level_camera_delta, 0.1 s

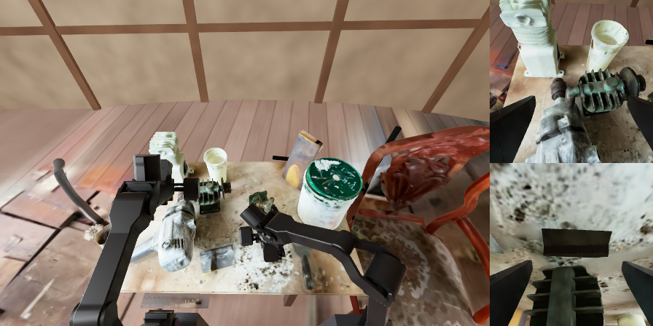R 61 786 378, -2 90 43, -100 2 -9, 86. L -228 555 429, 1 67 74, 100 -1 -1, 86. Camera 829, -1 73 68, 100 2 0

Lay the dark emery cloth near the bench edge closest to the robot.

R499513503500500500500 L500500500
